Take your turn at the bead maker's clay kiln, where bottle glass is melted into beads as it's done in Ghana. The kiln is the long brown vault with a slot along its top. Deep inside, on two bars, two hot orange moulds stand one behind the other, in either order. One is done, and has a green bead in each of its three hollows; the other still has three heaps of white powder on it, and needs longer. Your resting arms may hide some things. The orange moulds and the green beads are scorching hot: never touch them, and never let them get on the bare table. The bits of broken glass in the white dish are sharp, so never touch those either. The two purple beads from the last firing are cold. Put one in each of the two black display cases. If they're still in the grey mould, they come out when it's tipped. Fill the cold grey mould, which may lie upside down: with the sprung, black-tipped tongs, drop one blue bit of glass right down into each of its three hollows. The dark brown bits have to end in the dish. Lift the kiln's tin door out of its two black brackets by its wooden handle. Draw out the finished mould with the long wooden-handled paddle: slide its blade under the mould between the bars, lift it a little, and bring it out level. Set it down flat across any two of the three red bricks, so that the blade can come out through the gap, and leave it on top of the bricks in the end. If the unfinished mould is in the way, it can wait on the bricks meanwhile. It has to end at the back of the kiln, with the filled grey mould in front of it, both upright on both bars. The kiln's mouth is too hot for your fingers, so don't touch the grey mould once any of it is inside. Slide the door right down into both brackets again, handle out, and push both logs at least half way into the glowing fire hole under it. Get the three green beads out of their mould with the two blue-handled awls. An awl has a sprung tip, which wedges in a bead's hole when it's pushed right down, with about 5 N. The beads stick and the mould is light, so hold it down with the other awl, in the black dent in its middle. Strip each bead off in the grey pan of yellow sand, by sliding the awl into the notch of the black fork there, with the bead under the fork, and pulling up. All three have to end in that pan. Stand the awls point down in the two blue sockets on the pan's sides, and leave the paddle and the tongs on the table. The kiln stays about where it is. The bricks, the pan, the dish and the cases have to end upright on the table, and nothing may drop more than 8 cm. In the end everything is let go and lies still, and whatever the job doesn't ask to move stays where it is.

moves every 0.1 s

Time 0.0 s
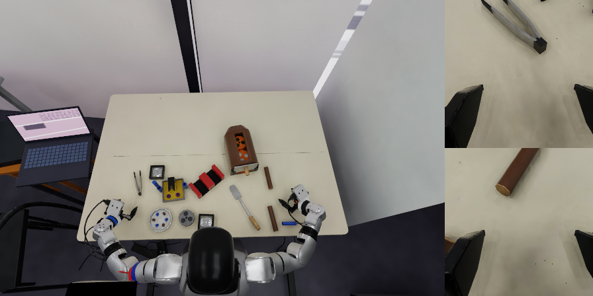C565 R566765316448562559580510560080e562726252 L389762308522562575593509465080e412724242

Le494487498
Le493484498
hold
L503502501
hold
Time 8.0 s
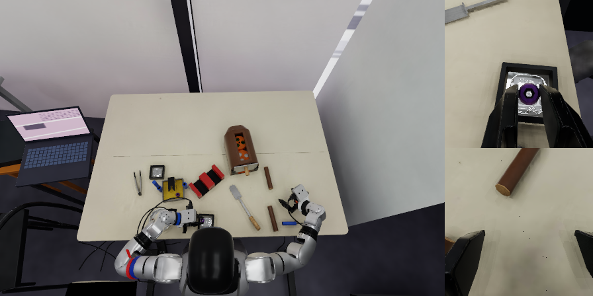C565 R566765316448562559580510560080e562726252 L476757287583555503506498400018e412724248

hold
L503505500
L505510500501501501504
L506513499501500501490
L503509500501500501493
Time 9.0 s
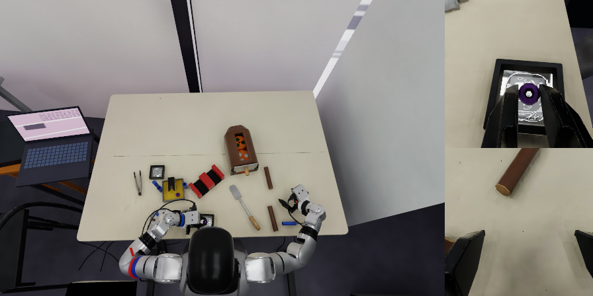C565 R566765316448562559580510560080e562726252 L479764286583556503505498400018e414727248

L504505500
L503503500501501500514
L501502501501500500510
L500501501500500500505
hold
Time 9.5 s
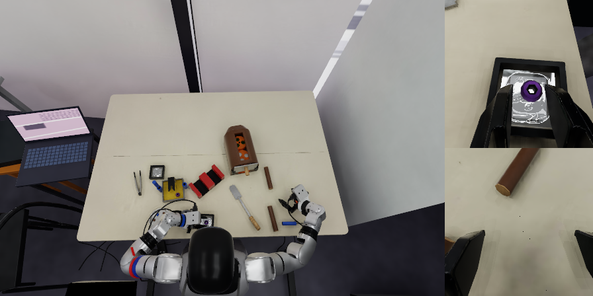C565 R566765316448562559580510560080e562726252 L479765286583556503505499400028e415728248

hold
L502499500
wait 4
L495487499
L490475499
L483474509499487500500
L478481518498475500500
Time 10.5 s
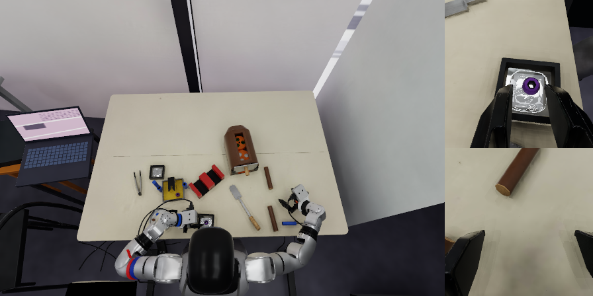C565 R566765316448562559580510560080e562726252 L475759288581557509512498401028e412724247

L476489524498467501500
L476493526499466502500
L476496526498466502500
L476497524498466502500
L475498523497465502500
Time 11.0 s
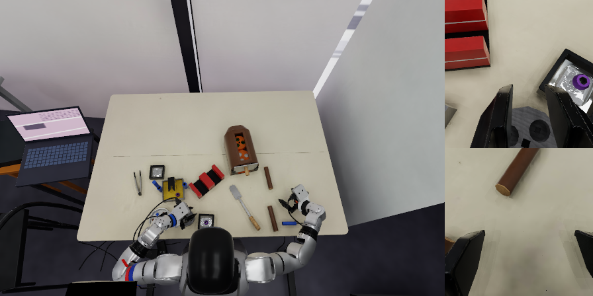C565 R566765316448562559580510560080e562726252 L464757299565560546560497420028e412724241

L475500521497465503500
L475501519496467503500
L476501517496468503500
L477502515496471503500
L479503512495473503500e512515512
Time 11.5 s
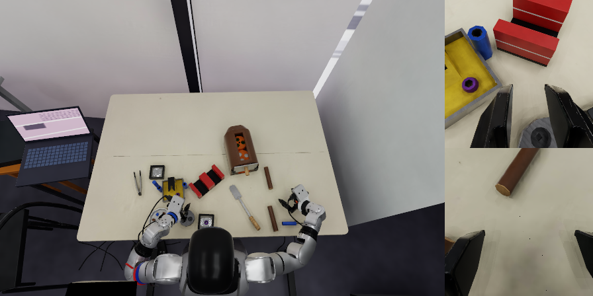C565 R566765316448562559580510560080e562726252 L455757308534563570591497458028e418733242

L479503511495475503500e510512513
L480504511495476502500
L481504511496476501500
L480504512496475501500
L481504511496477501500
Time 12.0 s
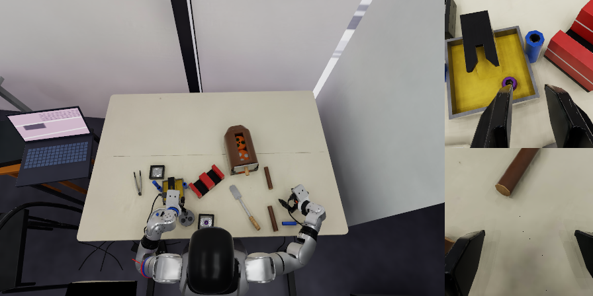C565 R566765316448562559580510560080e562726252 L446757315504566575600499495028e424738249

L484504510496480501500
L490504505497488501500
L496503501498495500500
L499502499
L501502499
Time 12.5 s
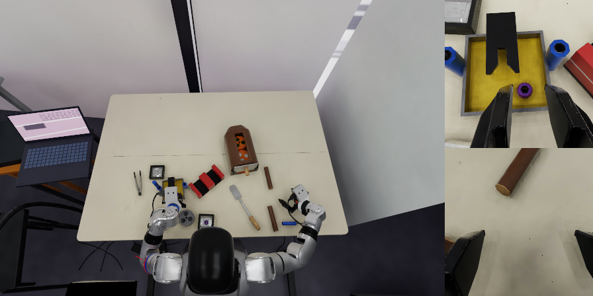C565 R566765316448562559580510560080e562726252 L443757317493568573600500509028e426739252

hold
hold
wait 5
L499507502496498500500
L498513504493497499500
L498516505492496499500
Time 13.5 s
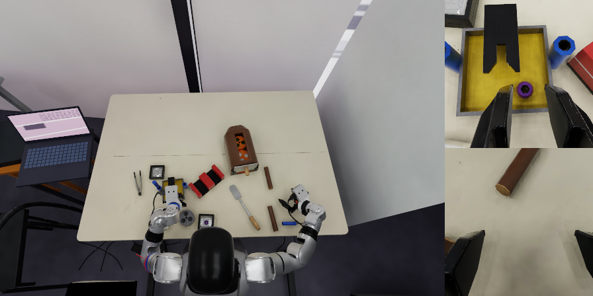C565 R566765316448562559580510560080e562726252 L442760318492572569599500511028e427740253

L497514503493497499500
L498511502496498500500
L499508502
L499507503
L498507503500499501500
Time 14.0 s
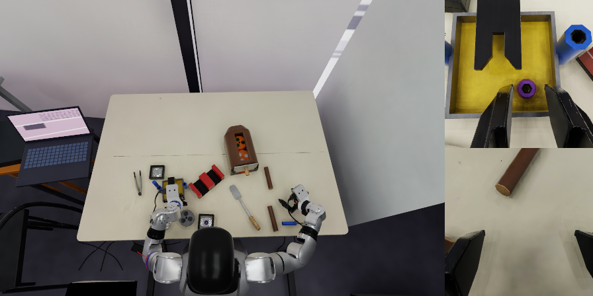C565 R566765316448562559580510560080e562726252 L442765318491576565599500514028e428740254

L498508503
L498506503
L498503502
L498500502
L498500501500500501483
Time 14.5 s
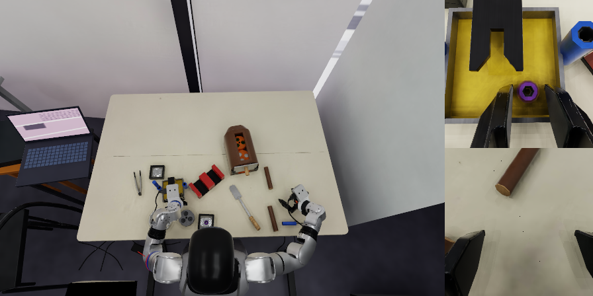C565 R566765316448562559580510560080e562726252 L442767319491576564599500514024e428740254

L499500501500500501483
L499499500500500501491
L499499500500500501493
L500499500500501500493
L500499500500500500493
